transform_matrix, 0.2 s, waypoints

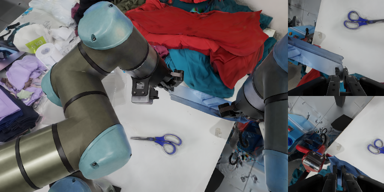R 320 -106 273, 20 3 -98, -42 91 -6, 9. L 361 85 271, 27 -25 -93, -7 96 -28, 9. Camera 76 0 756, 43 26 -86, 29 -95 -15
right matrix: -0.885 -0.421 0.200 0.320 -0.423 0.905 0.031 -0.106 -0.194 -0.057 -0.979 0.273; gripper: 0.009
left matrix: -0.961 -0.071 0.266 0.361 -0.140 0.958 -0.251 0.085 -0.237 -0.279 -0.931 0.271; gripper: 0.009

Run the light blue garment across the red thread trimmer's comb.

right matrix: -0.879 -0.434 0.196 0.323 -0.436 0.899 0.034 -0.092 -0.192 -0.055 -0.980 0.270; gripper: 0.000
left matrix: -0.962 -0.083 0.262 0.362 -0.152 0.955 -0.253 0.100 -0.229 -0.283 -0.931 0.266; gripper: 0.000
